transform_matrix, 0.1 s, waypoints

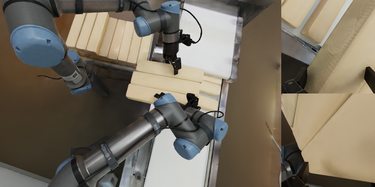R 480 6 288, -52 49 -70, 39 -60 -70, 88. L 581 172 275, 17 -59 -79, 22 -76 61, 88. Camera 343 -76 969, 7 19 -98, 99 -9 6
right matrix: 0.761 0.390 -0.518 0.480 0.638 -0.595 0.489 0.006 -0.118 -0.703 -0.701 0.288; gripper: 0.088
left matrix: 0.960 0.219 0.172 0.581 0.278 -0.758 -0.590 0.172 0.002 0.615 -0.789 0.275; gripper: 0.088

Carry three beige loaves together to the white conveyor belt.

right matrix: 0.755 0.400 -0.519 0.488 0.647 -0.583 0.491 -0.005 -0.106 -0.707 -0.700 0.284; gripper: 0.087
left matrix: 0.956 0.231 0.179 0.588 0.292 -0.749 -0.595 0.157 -0.003 0.621 -0.784 0.270
